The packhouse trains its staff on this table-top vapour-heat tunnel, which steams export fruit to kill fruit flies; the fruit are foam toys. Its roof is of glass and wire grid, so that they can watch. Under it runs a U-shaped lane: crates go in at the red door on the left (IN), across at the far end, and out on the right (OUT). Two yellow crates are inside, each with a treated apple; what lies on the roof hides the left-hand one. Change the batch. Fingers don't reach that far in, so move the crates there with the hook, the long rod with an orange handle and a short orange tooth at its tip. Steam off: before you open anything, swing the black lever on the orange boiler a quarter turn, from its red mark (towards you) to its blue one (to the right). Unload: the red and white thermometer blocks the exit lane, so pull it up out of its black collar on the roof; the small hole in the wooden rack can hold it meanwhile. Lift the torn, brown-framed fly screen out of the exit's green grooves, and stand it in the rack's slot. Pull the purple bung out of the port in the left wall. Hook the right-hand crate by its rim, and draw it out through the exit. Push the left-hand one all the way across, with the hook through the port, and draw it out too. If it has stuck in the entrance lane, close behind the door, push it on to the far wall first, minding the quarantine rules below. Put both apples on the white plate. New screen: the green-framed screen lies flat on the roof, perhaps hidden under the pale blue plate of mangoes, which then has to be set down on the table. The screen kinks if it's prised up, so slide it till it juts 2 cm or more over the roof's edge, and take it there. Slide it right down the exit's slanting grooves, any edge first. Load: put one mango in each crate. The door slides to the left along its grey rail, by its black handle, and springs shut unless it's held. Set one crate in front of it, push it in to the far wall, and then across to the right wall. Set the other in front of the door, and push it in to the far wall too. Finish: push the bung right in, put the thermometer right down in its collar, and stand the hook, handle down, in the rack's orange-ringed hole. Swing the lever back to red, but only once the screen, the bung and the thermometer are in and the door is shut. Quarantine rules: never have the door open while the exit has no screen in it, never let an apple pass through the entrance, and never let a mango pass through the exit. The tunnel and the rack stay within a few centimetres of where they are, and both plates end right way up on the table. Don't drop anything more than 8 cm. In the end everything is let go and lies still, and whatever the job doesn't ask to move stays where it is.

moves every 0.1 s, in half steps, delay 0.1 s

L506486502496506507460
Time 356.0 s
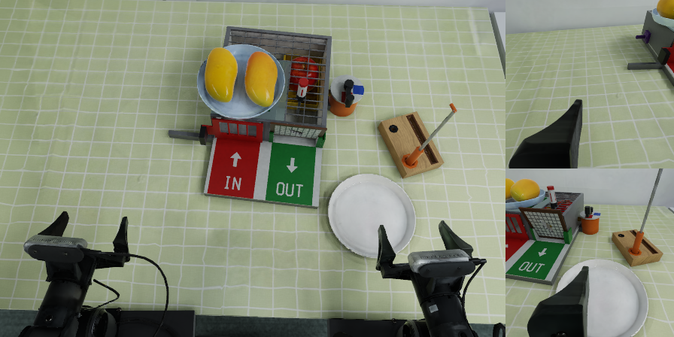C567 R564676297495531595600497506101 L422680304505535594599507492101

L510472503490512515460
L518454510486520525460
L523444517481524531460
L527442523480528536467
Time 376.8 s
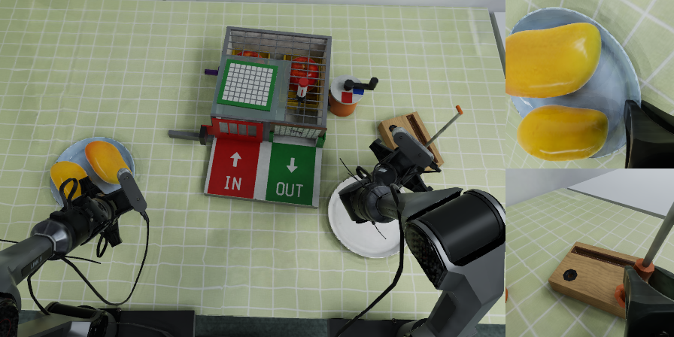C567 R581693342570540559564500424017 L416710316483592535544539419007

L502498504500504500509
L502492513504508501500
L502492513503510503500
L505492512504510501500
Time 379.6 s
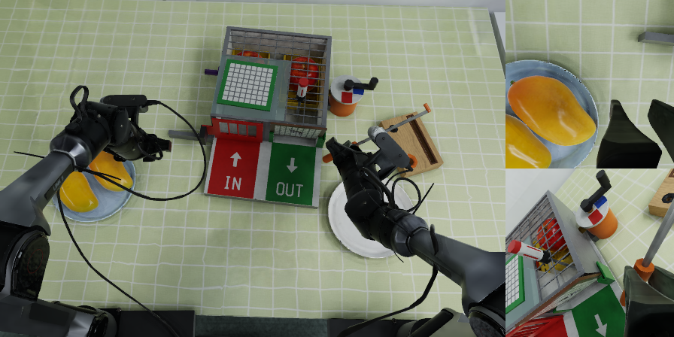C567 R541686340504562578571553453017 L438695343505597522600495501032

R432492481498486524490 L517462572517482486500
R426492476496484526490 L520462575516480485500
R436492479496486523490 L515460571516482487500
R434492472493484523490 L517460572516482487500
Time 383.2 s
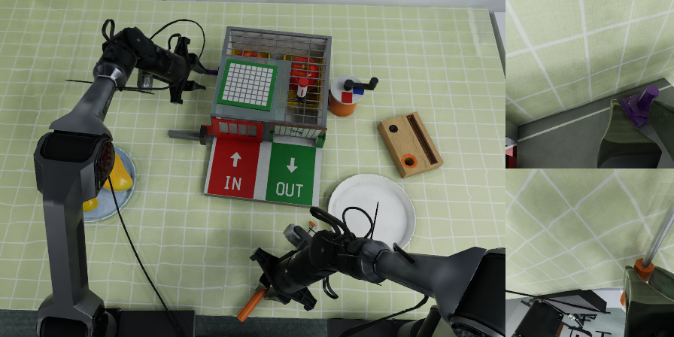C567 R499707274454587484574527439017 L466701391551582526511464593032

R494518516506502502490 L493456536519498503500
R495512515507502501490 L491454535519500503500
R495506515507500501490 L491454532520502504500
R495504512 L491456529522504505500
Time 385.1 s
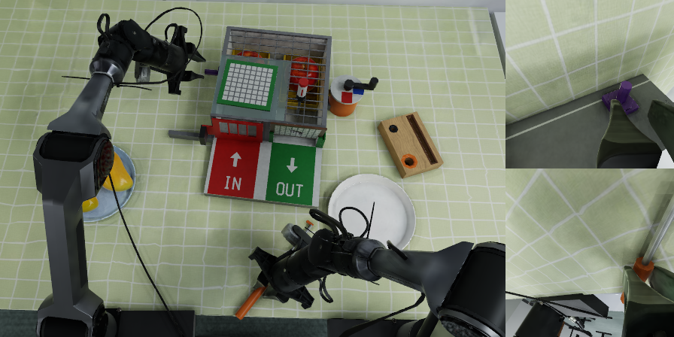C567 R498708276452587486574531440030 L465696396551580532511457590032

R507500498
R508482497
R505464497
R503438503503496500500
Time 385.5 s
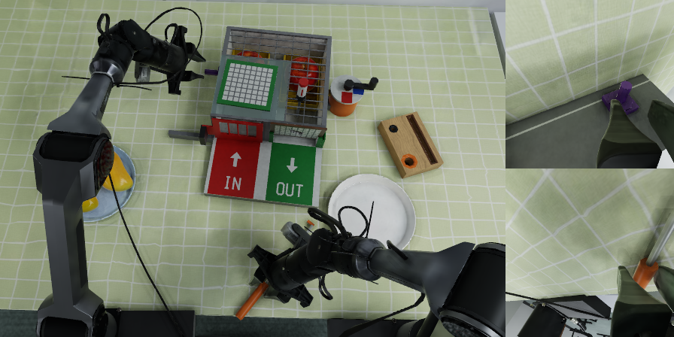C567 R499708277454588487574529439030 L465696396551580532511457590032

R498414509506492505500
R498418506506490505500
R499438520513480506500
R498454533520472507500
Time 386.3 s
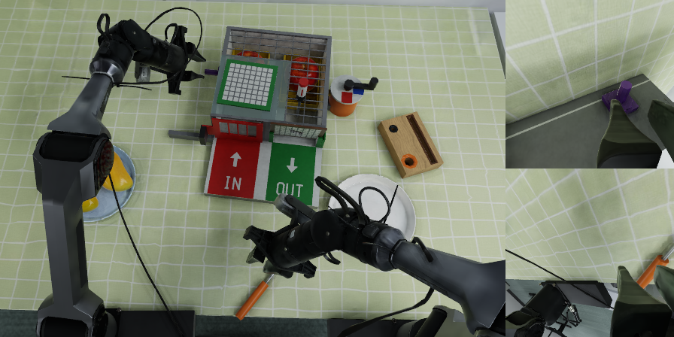C567 R497693288451587495582545466030 L465696396551580532511457590032

R508468546531458503488
R509470545533458502488
R512474544531458500494
R515478544531460498500
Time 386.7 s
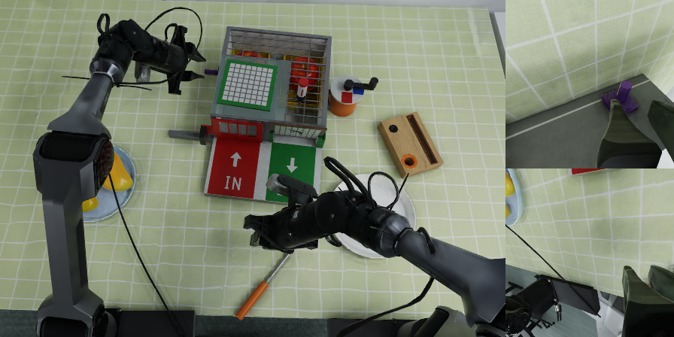C567 R497688297449586501586551493019 L465696396551580532511457590032

R516478548531460498500
R516476548532460496500
R520474551534460495500
R520474551534462495500
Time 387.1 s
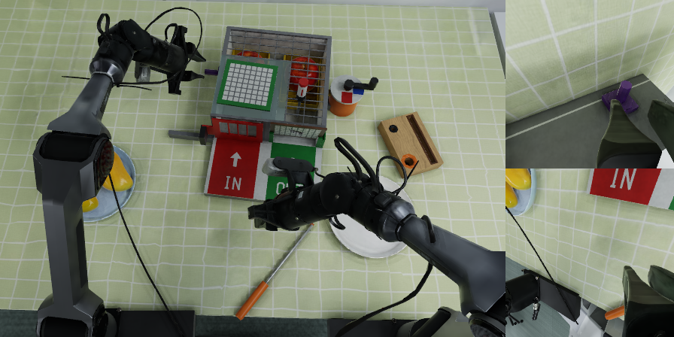C567 R499686305449586507585549520019 L465696396551580532511457590032

R523472554535462493500
R523470554535464493500
R524468558536464492500
R524466558536464492500
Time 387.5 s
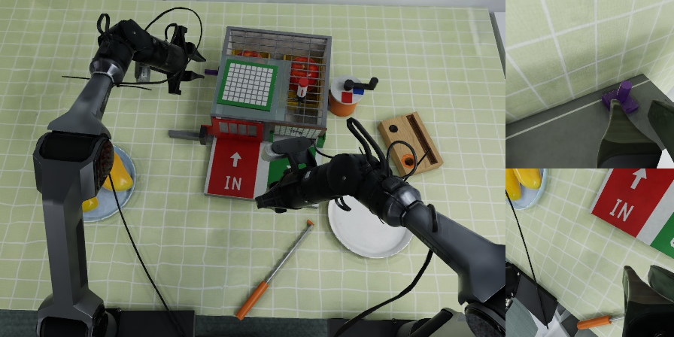C567 R502682315450585514580540545019 L465696396551580532511457590032

R527464557538466490500
R528464556538466490500
R531464556537468487500
R531464556536468486500
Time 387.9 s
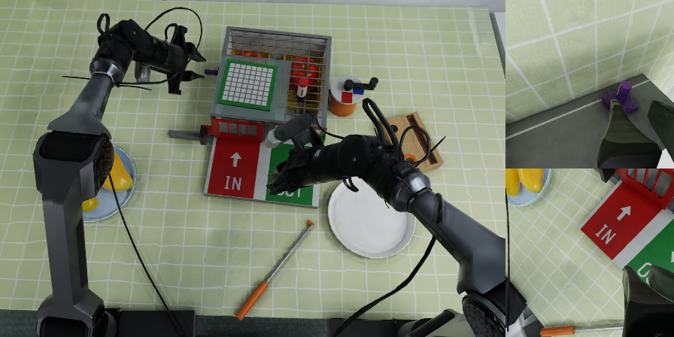C567 R506677326450583524572524565019 L465696396551580532511457590032

R533464554536466483500 L515518507
R535466551534466482500 L530538518
R539470547533466480500 L537552521
R542472544531466479500 L543566518
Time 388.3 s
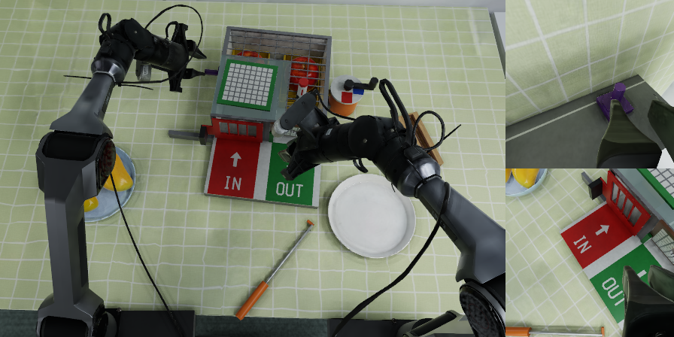C567 R512673335452582532560503580019 L467698399551579534510455589032

R541478538528464477500 L533550507
R542484534525464474500 L520532501
R543490526521462473500 L510518498
R541494520516466475500 L505514497
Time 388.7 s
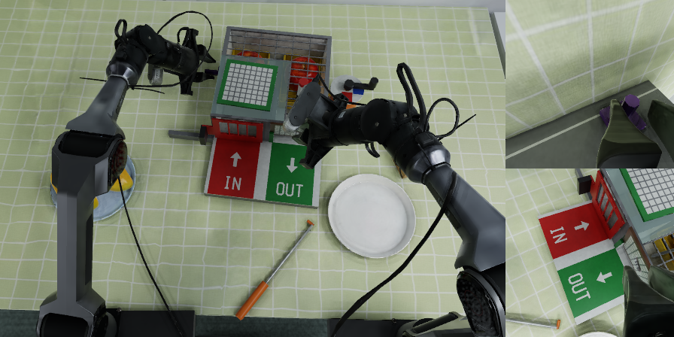C567 R518671342456583536542484589019 L470703400551579533510456589032

R535494512511472481500 L505516497
R529496506507476485500 L504514495499502504474
R524496502506480487500 L504512495499502502474
R523498501505482488500 L501506498499502502488
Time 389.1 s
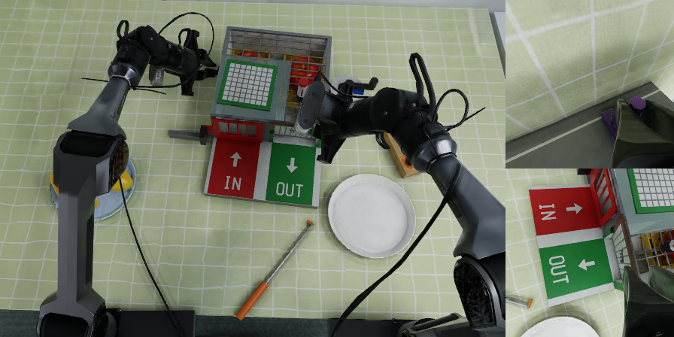C567 R523672345459584535527475593019 L471705399550580532511457590014

R521496500503484490500 L502500501500500500493
R517494499502488491500 L502500501501500498493
R515494497502488491500 L502500501501500498493
R517496499502486491500
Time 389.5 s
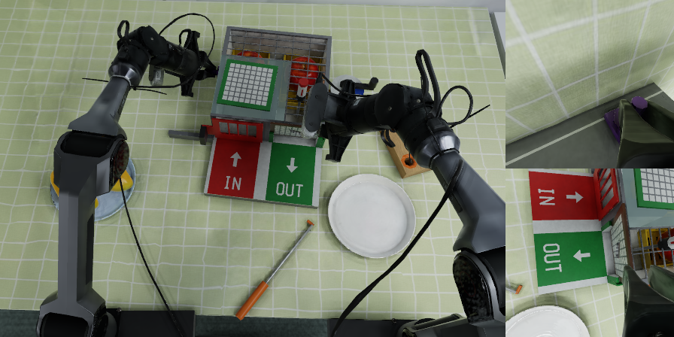C567 R525673346460585534519472594019 L471705400550580532512457590014

R515496497501488493500
R511494496500492494500
R508492494
R505492494
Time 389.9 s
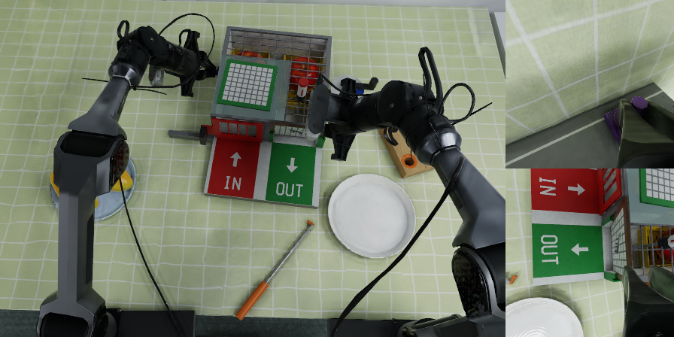C567 R527674346461586533514470594019 L471705400551580532512457590014

R505492494
R505492494
R504492495
R503492497
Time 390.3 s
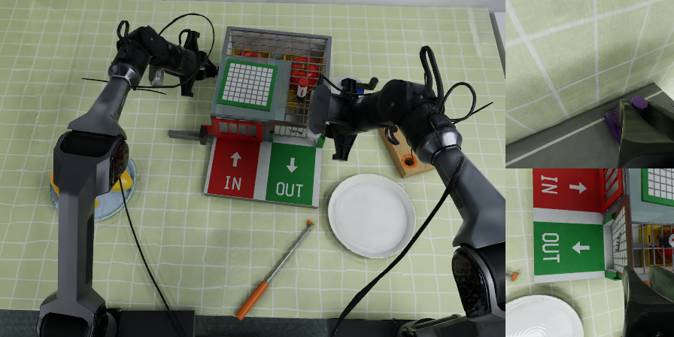C567 R527673346462587532513471595019 L471705400551580532512457589014

R500492497
R500494500
R500494500
R500494500
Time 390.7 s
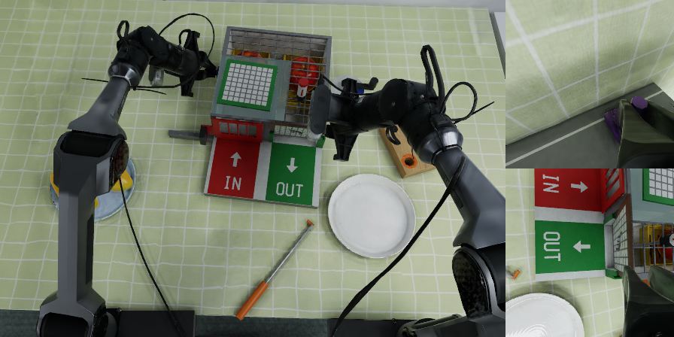C567 R527673346462587531512471595019 L471705400551580532512457589014

R500496500
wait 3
R492516506
R485528511
R481534516
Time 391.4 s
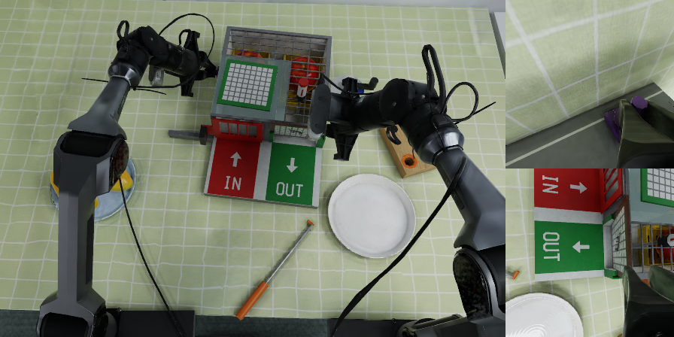C567 R527673346462587532513470595019 L471705399551580532512457589014

R481538513
R484536510
R484532507
R486532507
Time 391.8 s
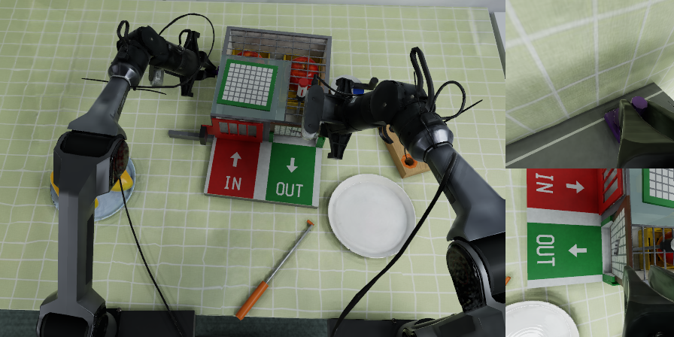C567 R525676348462586533512469594019 L471705399551580532512457589014

R486532504
R486532504
R486532504
R487528502
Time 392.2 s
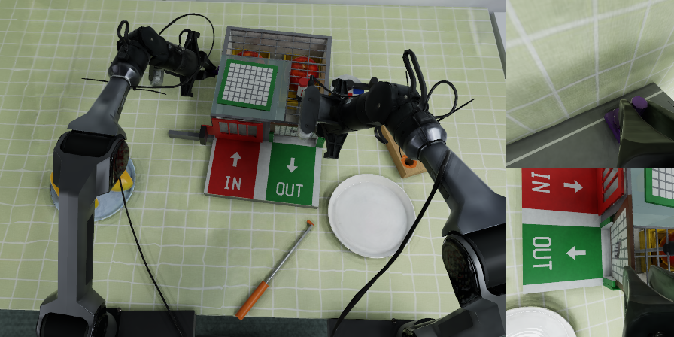C567 R524679350462586533513469594019 L471705399551580532512457589014

R490524499
R491520498
R493518496
R493518496
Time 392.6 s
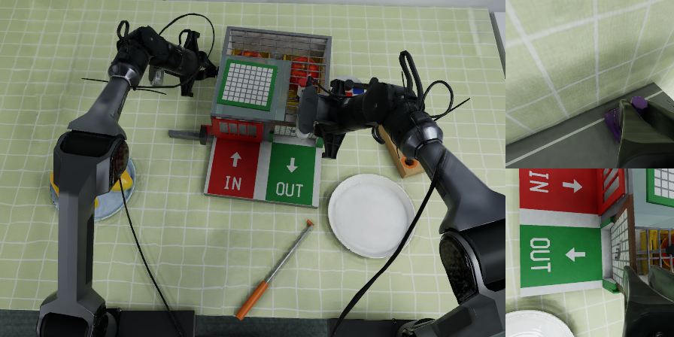C567 R524680350462586533513469594019 L471705399551580532512457589014

R493518496499500502482
R494514498499500502482
R497508500
R499506502
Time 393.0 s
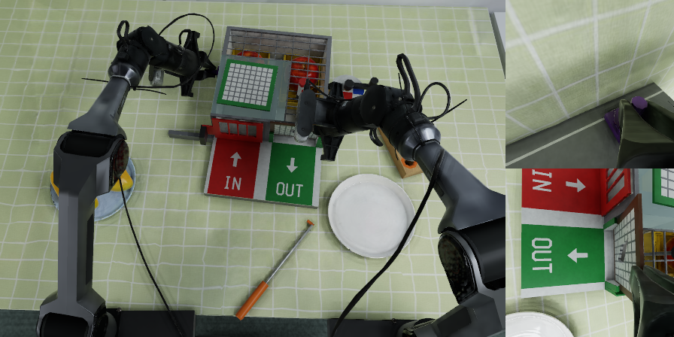C567 R523681349462586533511469595004 L471705399551580532512457589014

R499506502
R499506502
R499506502
R499506502
R499506502
R499506502
R499506502
R499506502
R499506502
R499506502
R499506502
R499506502
R499506502 L482500503
R499506502 L461498506
R499506502 L443498509
R499506502 L428500510
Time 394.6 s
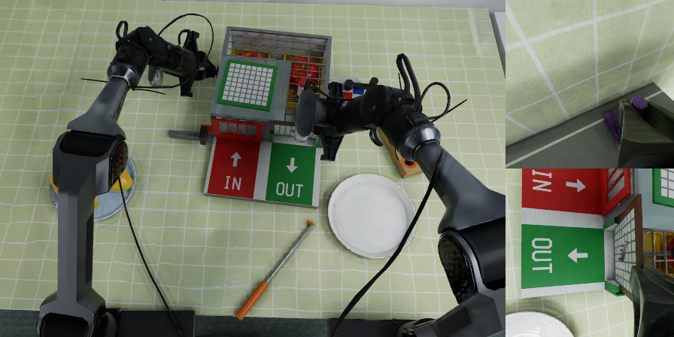C567 R523681349461586533511469595004 L469705400552579532512456589014

R499506502 L431494520512502510490
R499506502 L440490527524506518490
R500486500494502500498 L458486530532512525490
R501466498490504502498 L470478529536516531490
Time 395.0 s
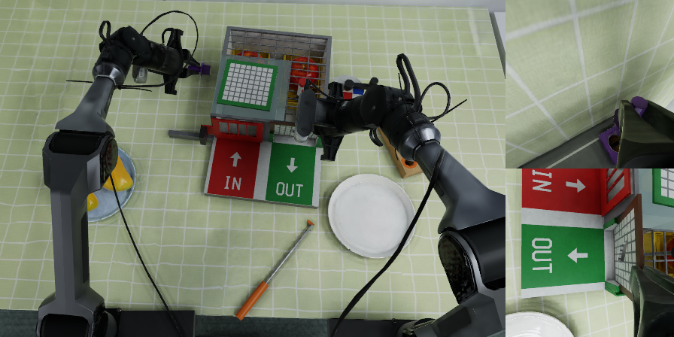C567 R523681349461586532511470595004 L459707404547579539516449585014

R499448492490504502498 L471472531538518533490
R497434485496502502498 L472470529538518535490
R497428476 L471470528535518536490
R496422468502502501498 L471472528535518536490
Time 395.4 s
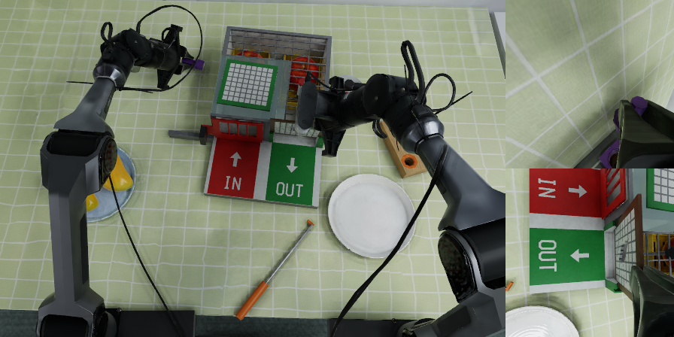C567 R523676349462588529512474596004 L455706409538578549530439573014

R499426449504504501498 L469470526534518537490
R499432433504504501498 L471470525534518537490
R529450438503514500498 L476470522530518536490
R562468453498524499498 L479470519528516535490
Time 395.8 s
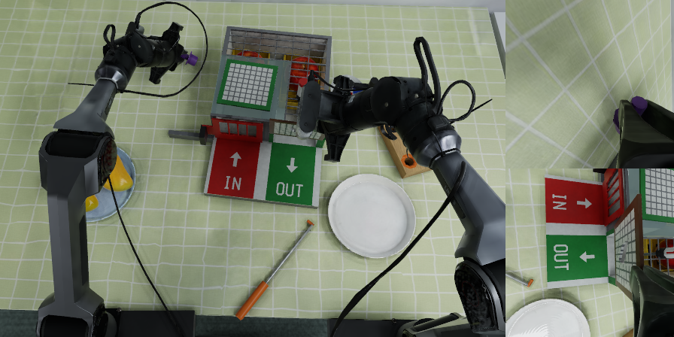C567 R522665339461587531514472595004 L450704413528574561550435557014

R574478466497528500498 L481472516523514528490
R583484474494530500498 L483472514523514528490
R588486478494532500498 L484470513522514530490
R585486478494530500498 L485470511521514528490
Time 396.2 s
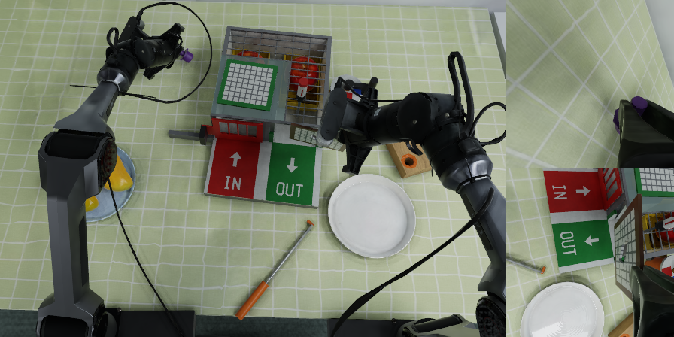C567 R535663335466588535530475592004 L448704416522571567563437545014

R585488481495532503498 L488470511521516528490
R588488480495534503498 L488470511522518530490
R578488483495530503498 L489472509521516528490
R577490490493532505498 L491470508521516531490
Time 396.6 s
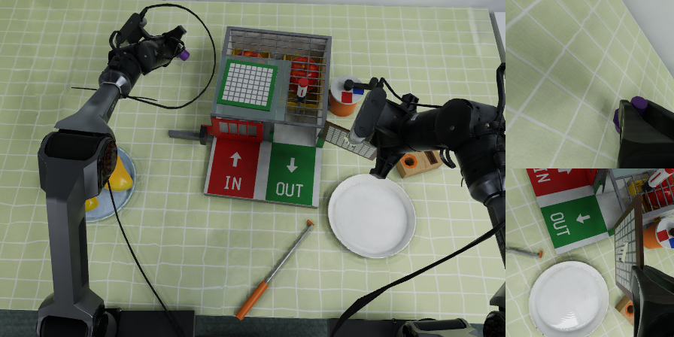C567 R549663333472589537546479586004 L446703417518567572575443534014

R579492497492536506498 L492470509521518534490
R565494498493530508498 L493470508518516528490
R564498508492532509498 L495472506519518530490
R568500519492534512498 L496472505520520533490
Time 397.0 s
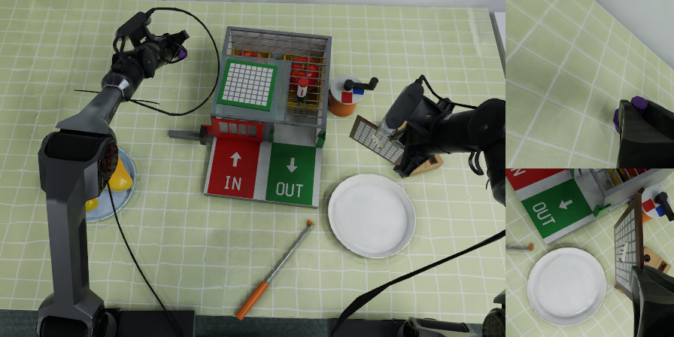C567 R560663333476589538561483578004 L445702418515563577585453522014

R555500518494528510498 L496472505518516526490
R557498525494530510498 L499472504518516528490
R563500531494534510498 L500472503520520533490
R552498526495528509498 L500472503518516526490
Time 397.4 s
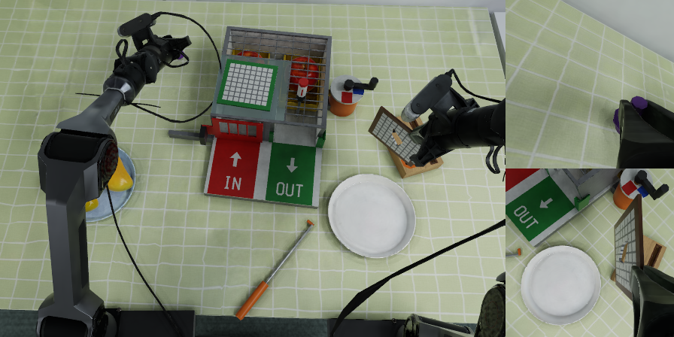C567 R569664337477589538573489568004 L445702419513559580592463512014

R556500527494530510498 L502472501518518528490
R563500531494534510498 L504472501519520530490
R553496524495528509498 L504472501516516524490
R557498525494530510498 L507472501518518526490
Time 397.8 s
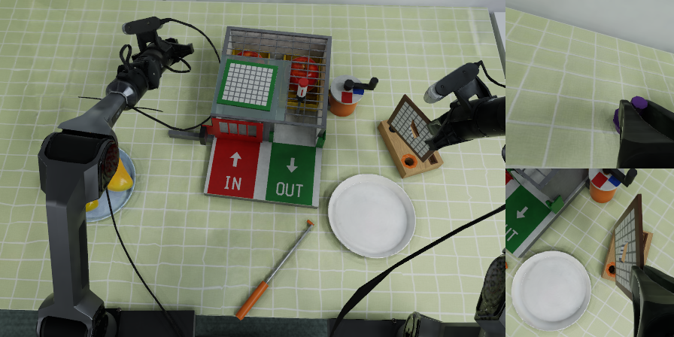C567 R579666343480590539585496553004 L445702419512554583598479499014

R559498527494532510498 L507472498519520527490
R553498524495528509498 L506472500517518523490
R546504521495526509498 L507478501513516519490
R538508517496522507498 L507482501511514515490
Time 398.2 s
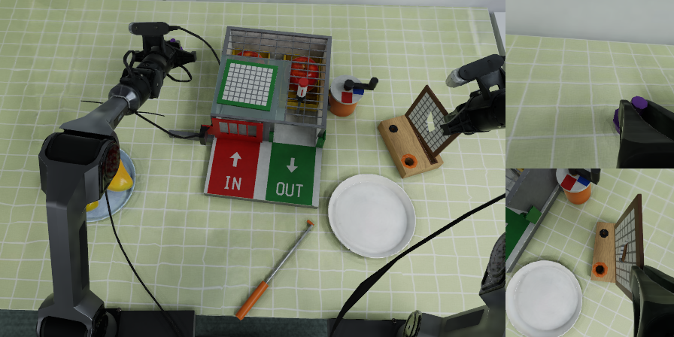C567 R587667347481590539591501541004 L446701418513550585599491490014

R535510514496520507498 L504486501511510515490
R532508515498518506498 L503490500509508511490
R524500512500512503498 L500490500508506509490
R515500510502508501498 L500496500505504504490
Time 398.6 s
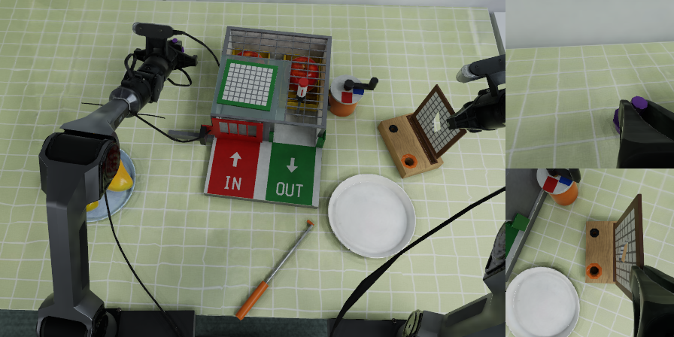C567 R592671349481591537595507531004 L447701418515547587599498484014

R509502508 L500500500
R506504505 L499504502
R505508504 L499510502
R503512503 L497514500
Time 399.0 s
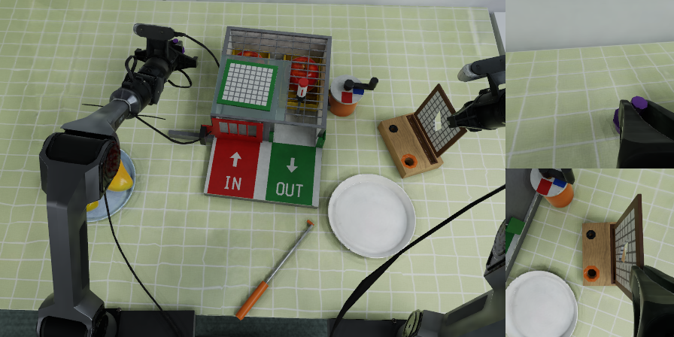C567 R592672350482591538595507530004 L447702418516546588598499482014

R502512501 L497512500
R502506501 L497506500
hold
hold
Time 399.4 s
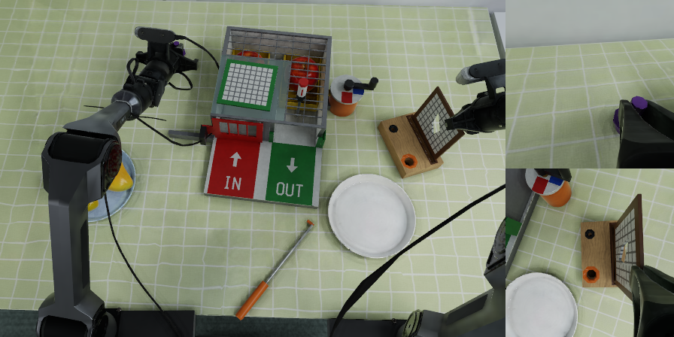C567 R593674350482591538596507528004 L447704418516546588598499482014

R500496500
R500496500
hold
hold
hold
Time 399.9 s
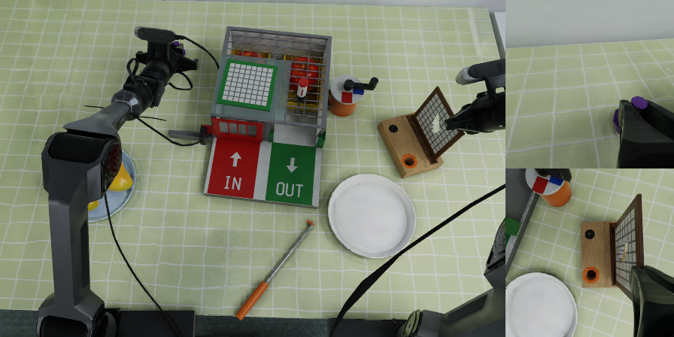C567 R593674350482591538596507529004 L447704418516546588598500482014

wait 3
R497502500503500497498
R496508499
R497506500
hold
hold
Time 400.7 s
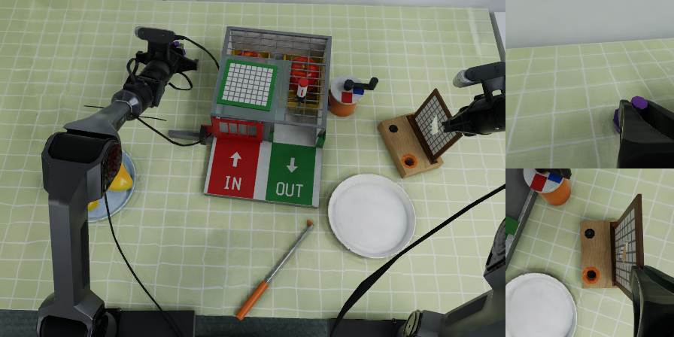C567 R592676350483591539596506529004 L447704418516546588598500482014

hold
R497504500
R497510500
R497514500
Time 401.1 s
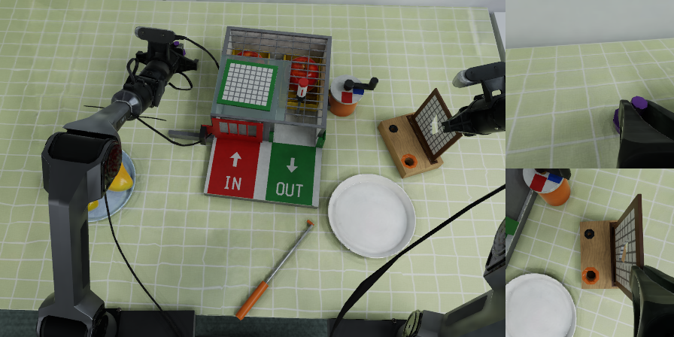C567 R592677350483591539596505529004 L447704418516546588598500482014

R499516502
R499516502
R499518504
R500516503
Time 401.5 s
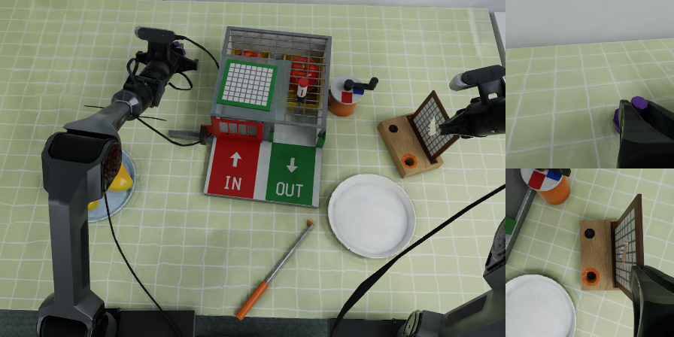C567 R592678350484590540596505529004 L447704418516546588598500482014

R499512502
R500512500
R500510500
R500510500
